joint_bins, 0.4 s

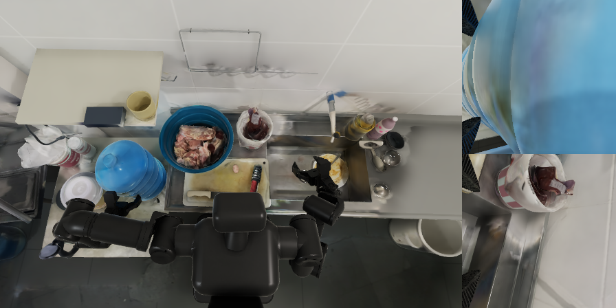R joints 20 -8 -27 -154 17 71 58, 375 -327 369, 78 23 -58, 29 -96 1, 95. L joints 35 107 -64 -105 98 -55 -1, 213 563 195, 65 -1 -76, 0 -100 1, 95. Camera 41 12 1506, 29 1 -96, 1 -100 0

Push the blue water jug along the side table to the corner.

128 128 128 128 128 128 128 255 123 127 128 128 127 129 129 255
